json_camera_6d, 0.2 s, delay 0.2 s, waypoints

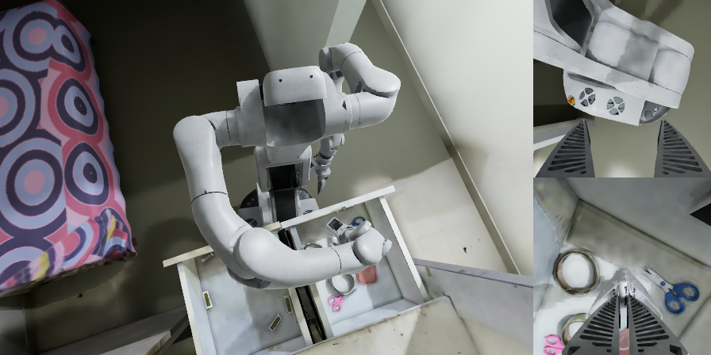R 280 258 961, 6 30 95, 71 -68 17, 12. L 249 36 1351, -9 59 80, -43 -75 50, 119. Base. Camera 1055, 0 -23 -97
{"right": {"position": [0.280, 0.258, 0.961], "rotation": [-0.701, -0.668, 0.250, 0.711, -0.683, 0.168], "gripper": 0.012}, "left": {"position": [0.249, 0.036, 1.351], "rotation": [-0.897, 0.303, -0.323, -0.433, -0.750, 0.499], "gripper": 0.119}, "base": [0.000, 0.000, 0.000]}

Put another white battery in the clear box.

{"right": {"position": [0.279, 0.257, 0.963], "rotation": [-0.698, -0.672, 0.247, 0.714, -0.681, 0.163], "gripper": 0.024}, "left": {"position": [0.250, 0.036, 1.351], "rotation": [-0.899, 0.300, -0.320, -0.429, -0.753, 0.500], "gripper": 0.119}, "base": [0.000, 0.000, 0.000]}
